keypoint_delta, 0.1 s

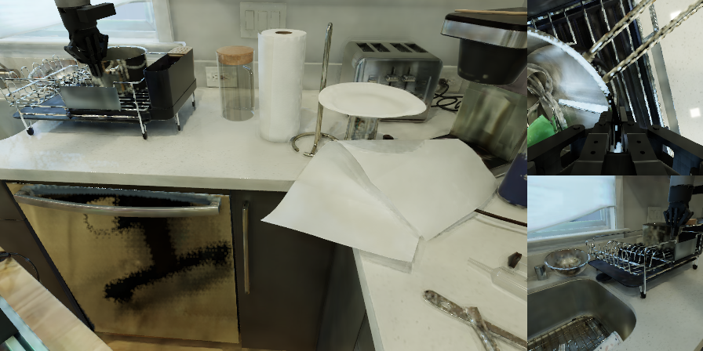R -448 243 855, 2 100 7, -35 7 -93, 5. Camera 423, 0 57 82, 100 0 0

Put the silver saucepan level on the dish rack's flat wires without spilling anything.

R501506499497500495500499504
